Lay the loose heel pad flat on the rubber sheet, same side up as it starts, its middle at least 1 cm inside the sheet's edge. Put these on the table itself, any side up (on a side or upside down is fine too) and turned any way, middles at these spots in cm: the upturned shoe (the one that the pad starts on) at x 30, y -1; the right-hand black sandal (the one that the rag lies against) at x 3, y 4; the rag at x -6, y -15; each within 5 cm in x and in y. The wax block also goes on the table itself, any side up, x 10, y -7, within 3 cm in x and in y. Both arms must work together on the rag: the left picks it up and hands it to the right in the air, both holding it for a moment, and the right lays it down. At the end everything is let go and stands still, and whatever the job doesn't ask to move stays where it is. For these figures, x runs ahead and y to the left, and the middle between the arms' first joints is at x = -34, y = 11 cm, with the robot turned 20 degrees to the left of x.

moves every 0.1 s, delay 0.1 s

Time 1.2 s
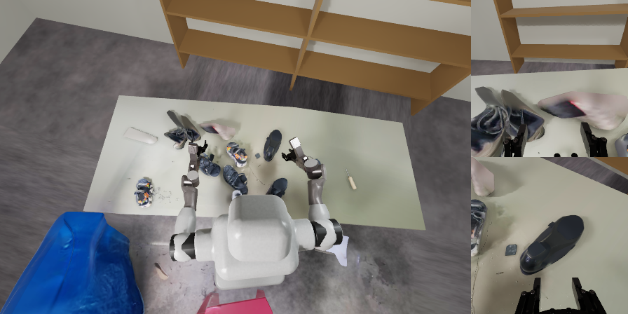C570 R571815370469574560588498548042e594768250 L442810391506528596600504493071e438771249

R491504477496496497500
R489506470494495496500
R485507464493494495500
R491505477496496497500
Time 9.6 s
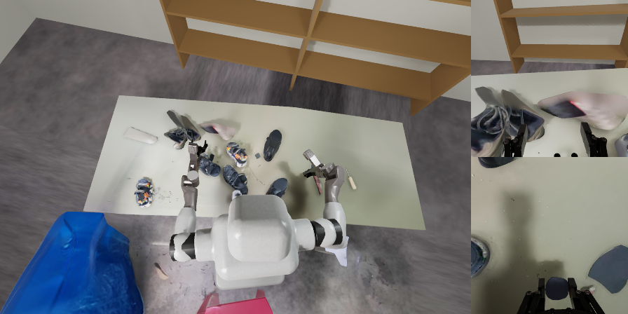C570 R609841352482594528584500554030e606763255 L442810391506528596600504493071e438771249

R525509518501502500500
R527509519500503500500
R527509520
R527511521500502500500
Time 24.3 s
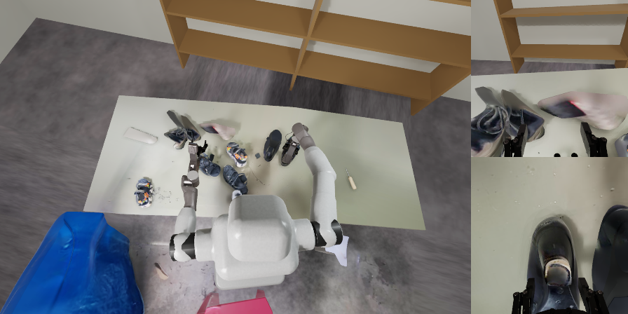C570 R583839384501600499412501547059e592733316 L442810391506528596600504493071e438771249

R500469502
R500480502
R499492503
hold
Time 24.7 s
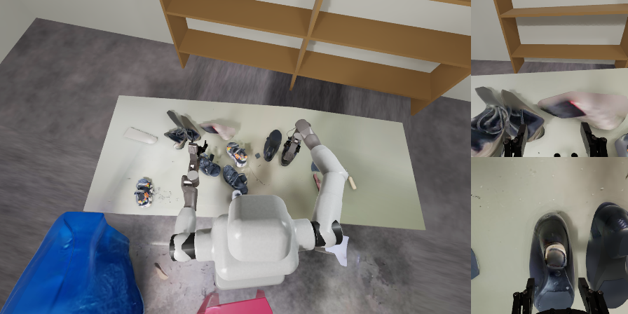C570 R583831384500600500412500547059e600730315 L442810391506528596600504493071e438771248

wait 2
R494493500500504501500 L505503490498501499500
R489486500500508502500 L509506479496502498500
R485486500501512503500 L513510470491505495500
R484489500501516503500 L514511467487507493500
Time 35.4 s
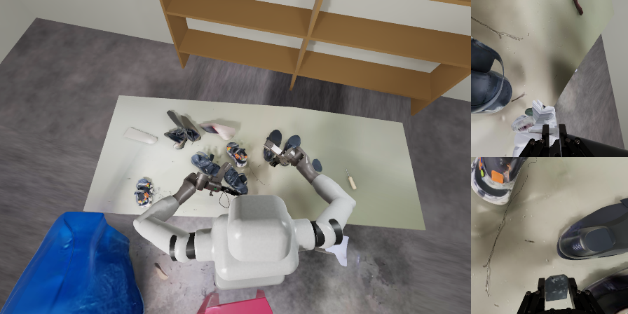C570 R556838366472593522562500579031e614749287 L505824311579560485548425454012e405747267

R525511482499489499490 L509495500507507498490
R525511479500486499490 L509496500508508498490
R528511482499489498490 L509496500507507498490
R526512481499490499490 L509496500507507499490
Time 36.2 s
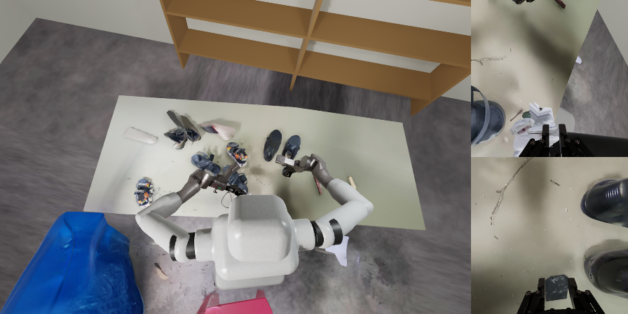C570 R574846352467594512532500595031e625740282 L511821312578560482534436431012e406747272

R527518479499494499490 L513497500512511498490
R523518482 L512497500511511498490
R515517487 L513497499511511498490
R511516490 L513497501511511498490
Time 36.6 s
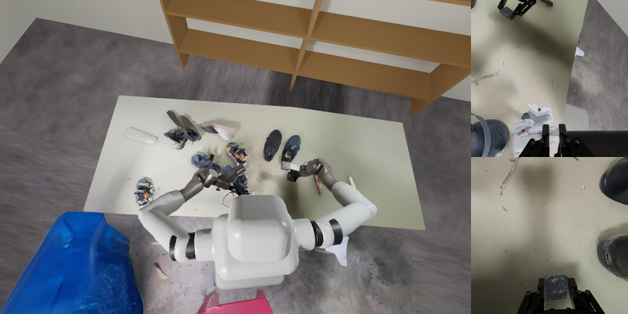C570 R583852346466594509526500597031e626740280 L516820312576562481520449416012e409746276

R505513495 L512498500511511498490
R501511496 L512498500511511498490
R499506498499500500514 L512499500511511498490
R499503498499500499511 L513499501512511498490
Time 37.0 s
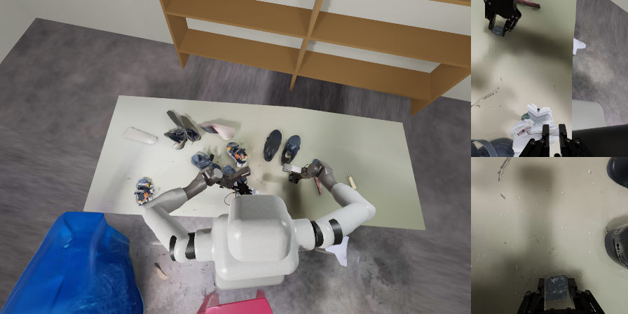C570 R584856345467594509526500597032e626741280 L521819313575563479505464407012e411746280

R499502499500500499508 L513499500512511498490
R498501500 L513499499511511498490
R499492498 L514499500511511498490
R501483497 L514499501511511499490
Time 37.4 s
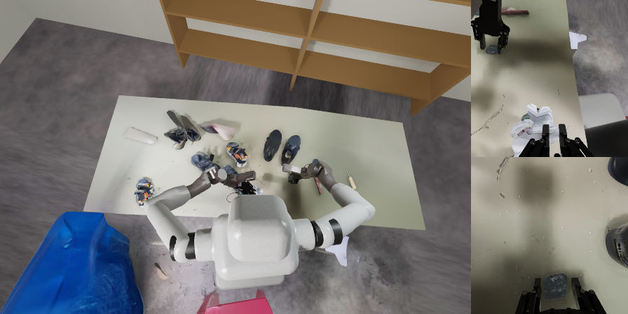C570 R584856345467594509526500597041e626740280 L525819313574564479492478403012e414746283

R503471497501500503500 L514499500510510499490
R503465497502500506500 L514499500510510498490
R503473497501500505500 L510499500507507499490
R501475495503500509529 L509499500506506499490
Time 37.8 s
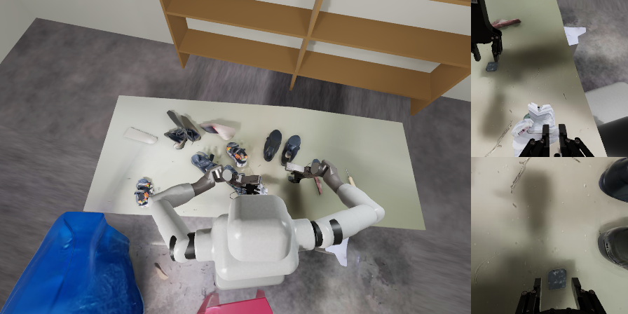C570 R584845343462592510526500597041e631734276 L531818313572566479478492403012e417746287

R496470493505501516529 L511500501508508499490
R498472487505501517519 L508500500505505500490
R496477483505501516500 L503500500
R491483479504501517500
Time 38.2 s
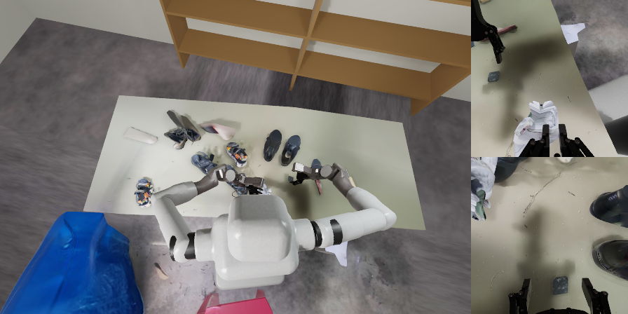C570 R581833341443580516526499597069e636727271 L534818314571567479471500404012e419745289

R489487477504501517500
R489492476504501516500
R489495474504501516500
R488497473504501517500
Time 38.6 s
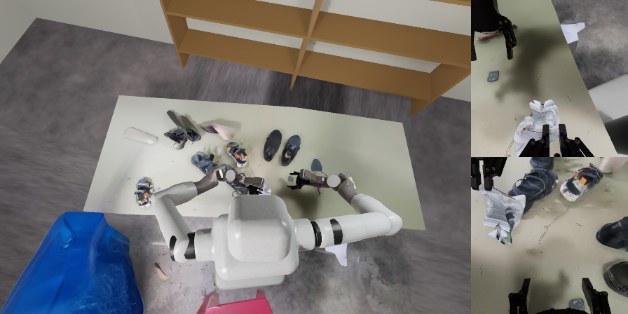C570 R576826333424561522527498596069e638725267 L534818314571567479471500404012e419745289

R486500472504501518500
R484501471503501517500
R484501472503501516500
R489501481502501510500
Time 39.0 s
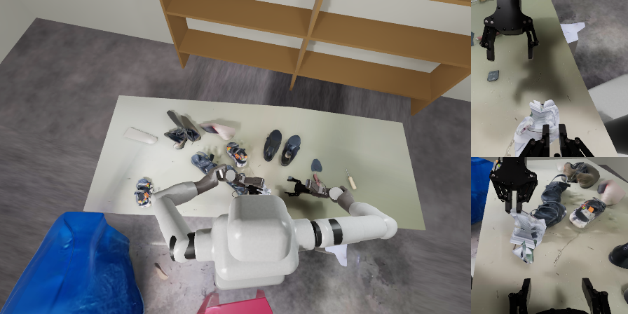C570 R569823322410536526528499596069e636732263 L534818314571567479471500404012e419745289

R492503484501501507500
R491500486502500508500e492515488
R491501484501500508500e492516487
R493500489501502506500
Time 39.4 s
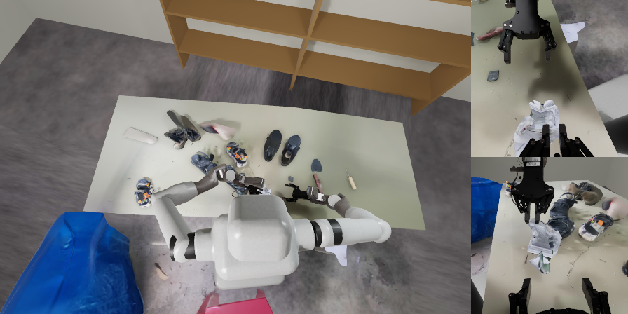C570 R566823316407527527527499596069e633737261 L534818314571567479471500404012e419745289

R495500492501501504500
R496500494
R496500495
R496500493
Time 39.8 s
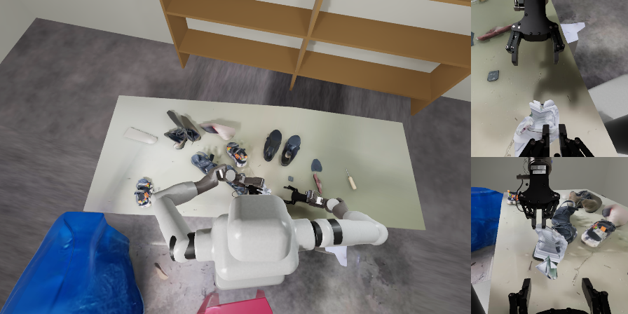C570 R564823313406522528528500596069e632739258 L534818314571567479471500404012e419745289

R496499493e498503489
R497500493e498503488
R497500496
R498500498
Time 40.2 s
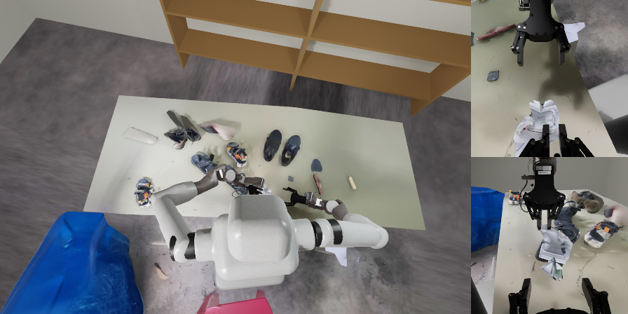C570 R562823311406522528528499596069e632739256 L534818314571567479471500404012e419745289

hold
hold
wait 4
R491502504
R483504508
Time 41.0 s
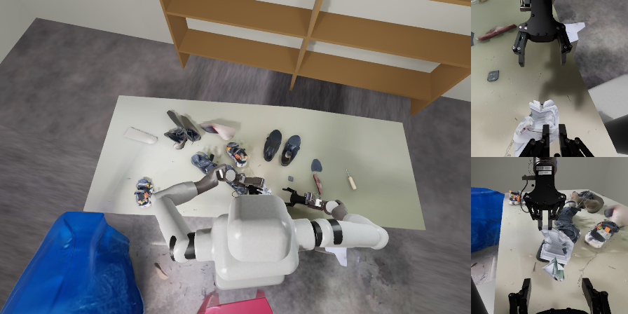C570 R562823310406522528528500596069e631740255 L534818314571567479471500404012e419745289

R472504513
R468504516
R467503515e484520499
R471503513e485518498
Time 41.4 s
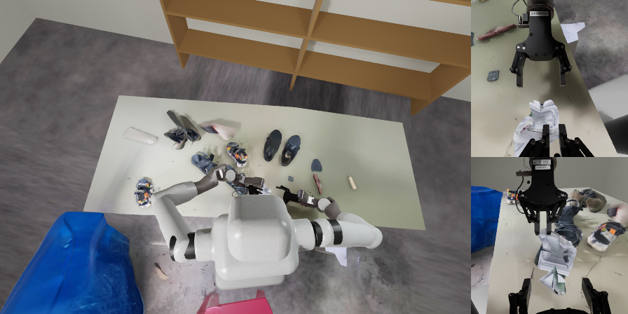C570 R550826315406523527528500596069e628745256 L534818314571567479471500404012e419745289

R481502509
R484502506
R486502507
R486502505
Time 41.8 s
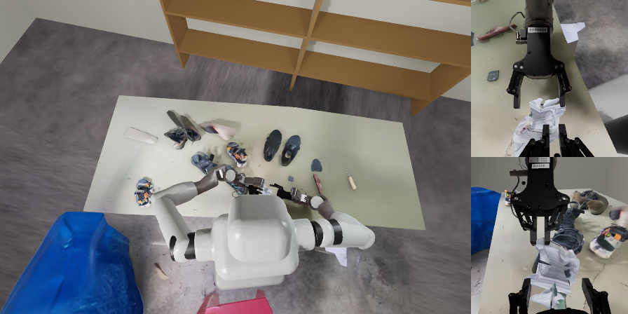C570 R544827318406522528529500596069e624749255 L534818314571567479471500404012e419745289

R491501503
R492501502
R492502502
R491502502
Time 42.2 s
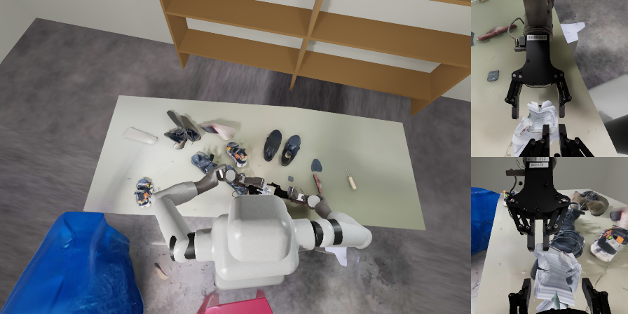C570 R540828319406522528529500596069e623751256 L534818314571567479471500404012e419745289

R492502502
R493502503
R493502502
R495502501500500501460
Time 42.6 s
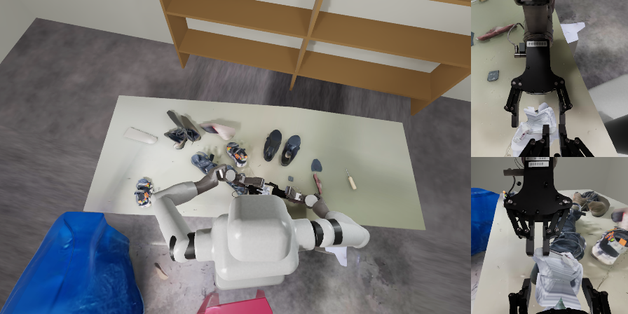C570 R537828320406521528529500596069e621752256 L534818314571567479471500404011e419745289

R498501500500500501460
R499501500500500500460
R499501499500500500460
R499501499500500500460
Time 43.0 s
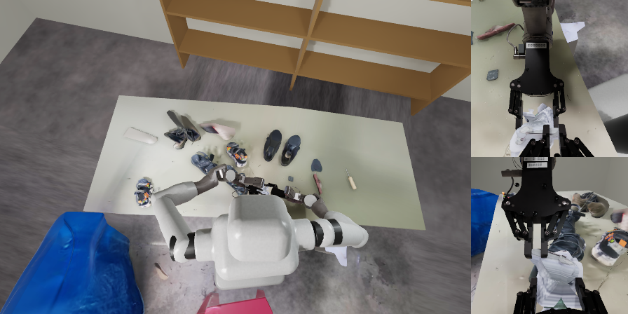C570 R536828320406521529529500596051e620753256 L534819314571567478471500404011e419745289

R499501499499499500460
hold
hold
hold
